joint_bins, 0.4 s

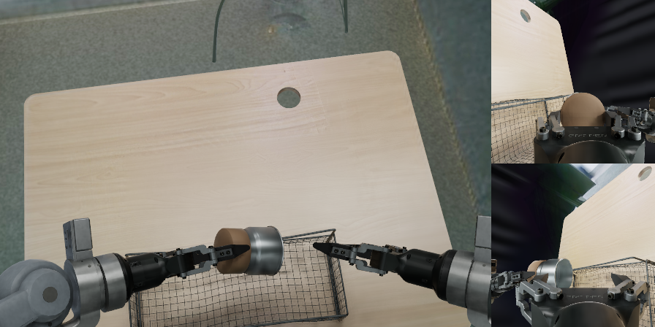R joints 8 13 -105 121 117 10 -15, 313 -105 218, 45 76 -46, 10 -56 -82, 101. L joints 19 -18 66 -112 -115 15 17, 324 40 227, 20 -88 -43, -20 -46 86, 67. Camera 109 51 1117, 37 -5 -93, -14 -99 0

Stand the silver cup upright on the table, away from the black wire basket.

95 145 144 101 147 139 60 255 149 110 124 168 124 121 201 137
